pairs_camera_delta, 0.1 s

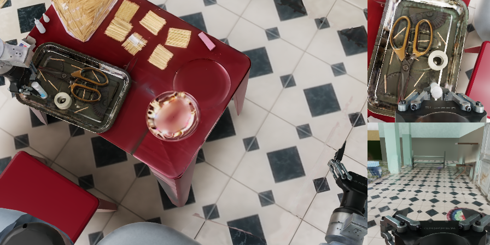R 432 64 1076, 40 -78 47, 91 39 -13, 103. L -389 -85 1239, 17 31 94, -21 94 -27, 19. Camera 1210, 0 -27 -96

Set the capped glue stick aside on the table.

L: position x=+0 y=-2 z=-2 rotation rx=+0.3 ry=+0.1 rz=-0.2 grip=-12
